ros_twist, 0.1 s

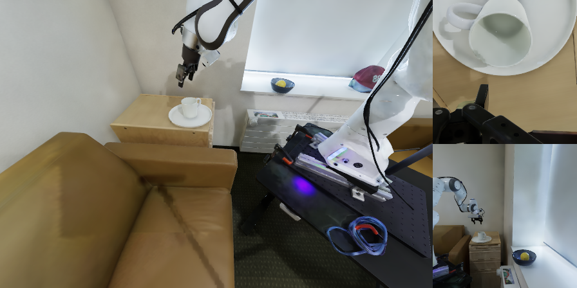R 674 293 413, 31 13 -94, -44 90 -2, 90. Camera 95 635 674, 49 -50 -72, -67 -74 6

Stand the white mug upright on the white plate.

twist: {linear: {x: 0.000, y: 0.000, z: 0.000}, angular: {x: 0.00, y: 0.00, z: 0.00}}
gripper: {position: 0.090}
